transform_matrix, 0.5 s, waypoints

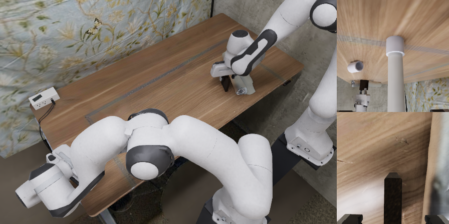R 459 -214 81, 0 0 -100, -45 -89 0, 55. L 500 591 117, 24 -91 -34, 97 26 0, 65. Camera -57 622 1035, 45 -37 -81, -63 -78 0
right matrix: 0.894 -0.449 0.001 0.459 -0.449 -0.894 0.000 -0.214 0.001 0.000 -1.000 0.081; gripper: 0.055
left matrix: -0.090 0.966 0.244 0.500 0.325 0.260 -0.909 0.591 -0.942 -0.003 -0.337 0.117; gripper: 0.065

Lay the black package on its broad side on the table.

right matrix: 0.892 -0.453 0.002 0.464 -0.453 -0.892 -0.001 -0.215 0.003 0.000 -1.000 0.073; gripper: 0.000
left gripper: 0.066
